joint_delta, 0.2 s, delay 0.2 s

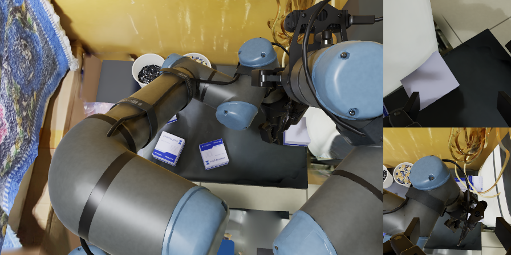R joints -41 -55 -111 -86 70 42, 371 -143 442, 46 0 -89, 4 -100 2, 88. L joints -113 -112 -110 -53 62 99, 392 -211 93, -24 -40 -88, -85 52 0, 87. Camera 69 -3 1028, 32 5 -95, 8 -100 -3

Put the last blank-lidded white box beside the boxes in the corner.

L577516477487560657501
